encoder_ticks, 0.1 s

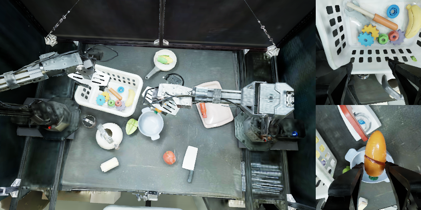R joints -7 20 -7 0 74 114, 47 -7 126, 1 4 -100, -49 -87 -4, 33. L joints 29 -19 32 0 78 -51, 113 264 167, -1 3 -100, -19 -98 -3, 60. Camera -164 -11 962, 26 1 -97, 5 -100 0
1966,2274,1967,2047,2890,3341,33,2382,1831,2414,2054,2941,1468,60

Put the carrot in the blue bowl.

1986,2289,1955,2049,2893,3361,26,2380,1828,2404,2052,2943,1471,60
